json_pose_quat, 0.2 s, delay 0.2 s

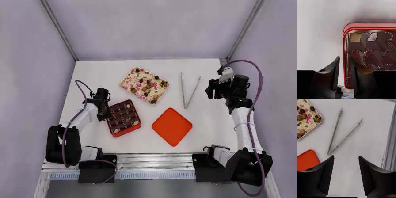R 330 -314 219, 83 23 -51, 26 -97 0, 61. L 242 281 60, 31 14 -94, 38 -92 -1, 28. Camera -158 17 966, 50 1 -87, -1 -100 -2
{"right": {"position": [0.330, -0.314, 0.219], "rotation": [0.067, -0.862, -0.113, -0.490], "gripper": 0.061}, "left": {"position": [0.242, 0.281, 0.060], "rotation": [0.037, -0.966, -0.192, -0.167], "gripper": 0.028}}

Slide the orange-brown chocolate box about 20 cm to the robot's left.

{"right": {"position": [0.331, -0.314, 0.219], "rotation": [0.066, -0.862, -0.113, -0.490], "gripper": 0.060}, "left": {"position": [0.242, 0.281, 0.057], "rotation": [0.040, -0.967, -0.191, -0.165]}}
